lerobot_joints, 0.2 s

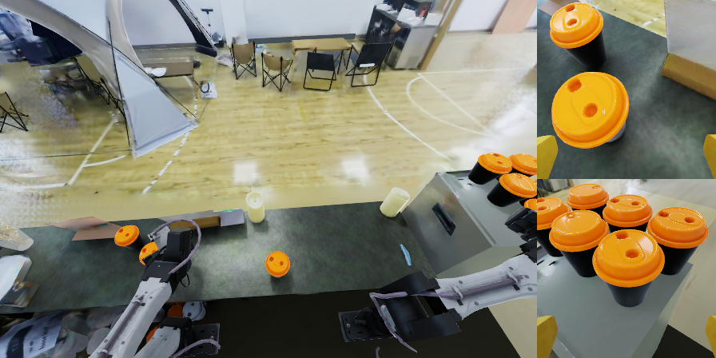R joints -83 69 81 -35 -27 -11, 120 -657 378, 55 -75 -36, -81 -59 -1, 94. L joints -9 57 33 -28 -41 -30, 261 382 135, 56 59 -58, 64 -75 -14, 94. Camera -61 28 850, 65 -3 -76, -7 -100 -2
{"right_j1.pos": -82.9, "right_j2.pos": 69.4, "right_j3.pos": 80.8, "right_j4.pos": -35.4, "right_j5.pos": -26.6, "right_j6.pos": -10.8, "right_grip.pos": 100, "left_j1.pos": -8.8, "left_j2.pos": 56.8, "left_j3.pos": 32.7, "left_j4.pos": -27.7, "left_j5.pos": -41.1, "left_j6.pos": -30.1, "left_grip.pos": 100}

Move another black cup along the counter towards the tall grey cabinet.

{"right_j1.pos": -82.9, "right_j2.pos": 69.4, "right_j3.pos": 80.8, "right_j4.pos": -35.4, "right_j5.pos": -26.6, "right_j6.pos": -10.8, "right_grip.pos": 100, "left_j1.pos": -12.7, "left_j2.pos": 53.4, "left_j3.pos": 22.2, "left_j4.pos": -20.1, "left_j5.pos": -54.1, "left_j6.pos": -41.4, "left_grip.pos": 100}
